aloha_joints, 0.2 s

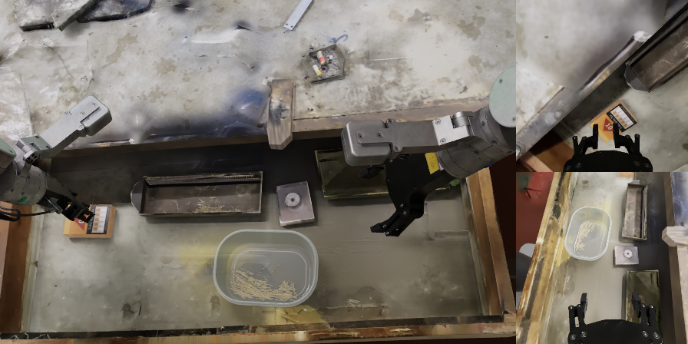R joints 81 42 -96 -92 43 22 53, 393 -30 139, -11 59 -80, 98 18 0, 70. L joints -78 76 94 -92 -41 58 -37, 413 437 69, 18 2 -98, -61 -78 -12, 23. Camera 145 1 845, 37 17 -91, 6 -99 -16
[-1.368, 1.334, 1.647, -1.603, -0.718, 1.016, -0.654, 0.33, 1.421, 0.728, -1.675, -1.612, 0.746, 0.391, 0.917, 1.00]

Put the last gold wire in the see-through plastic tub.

[-1.291, 1.373, 1.561, -1.628, -0.989, 1.060, -0.401, 0.32, 1.421, 0.728, -1.675, -1.612, 0.746, 0.391, 0.917, 1.00]
